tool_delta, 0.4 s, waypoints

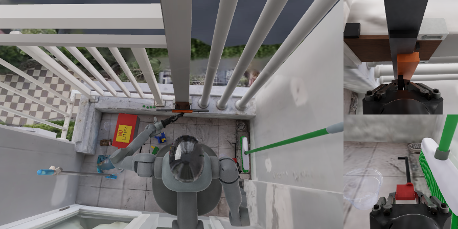R 425 1791 67, 7 53 84, 100 -3 -7, 39. L -10 1542 433, 90 -1 45, -1 -100 0, 10. Camera 1834, -6 96 27, 100 7 0

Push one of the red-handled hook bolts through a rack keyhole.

R644449505529520532461 L500500500500500500490
